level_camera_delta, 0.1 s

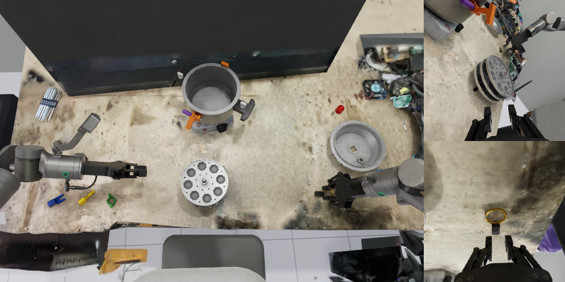R 306 808 145, -40 91 4, -7 1 -100, 20. L -178 741 190, 97 26 0, 22 -84 -50, 26. Camera 849, 0 94 34, 100 0 0

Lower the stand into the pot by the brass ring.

R503500503500501500500 L500500500500500500499
